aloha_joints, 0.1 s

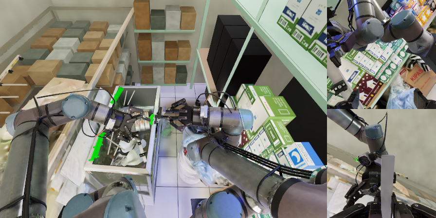R joints -68 -76 -144 28 146 144, 300 -44 397, 19 97 -12, 88 -11 45, 19. L joints -64 -65 -123 -127 42 16, 286 31 306, -9 -88 -47, -57 43 -70, 88. Camera -110 -31 894, 66 -2 -75, -2 -100 1
[-1.117, -1.134, -2.148, -2.215, 0.728, 0.278, 1.00, -1.182, -1.322, -2.522, 0.491, 2.555, 2.505, 0.21]

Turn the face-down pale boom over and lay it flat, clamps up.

[-1.148, -1.381, -2.088, -2.482, 0.502, 0.212, 1.00, -1.182, -1.322, -2.521, 0.491, 2.555, 2.505, 0.00]
